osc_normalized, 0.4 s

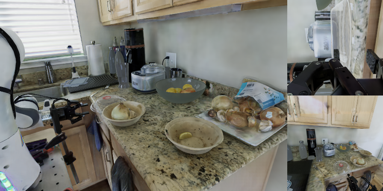R 312 411 11, 100 -8 -4, -4 2 -100, 46. Camera 122 -482 412, 51 78 -37, 83 -56 -5

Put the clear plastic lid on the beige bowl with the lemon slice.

[0.065, -0.006, -0.019, 0.000, 0.000, 0.000, -0.05]
